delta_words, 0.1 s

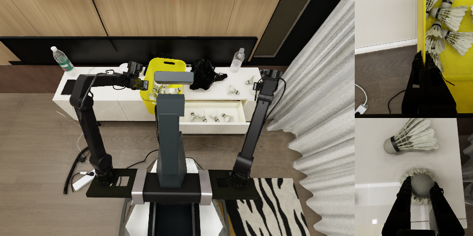R 536 888 729, 7 71 70, 100 0 -9, 21. L -200 770 633, 14 82 56, 99 -5 -16, 3. Camera 950, 0 88 48, 100 0 0

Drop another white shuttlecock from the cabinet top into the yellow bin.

R left 28 up 38 away 11 tipaway 1 ccw 1 tipright 1 close 21 L right 0 tipaway 0 close 3
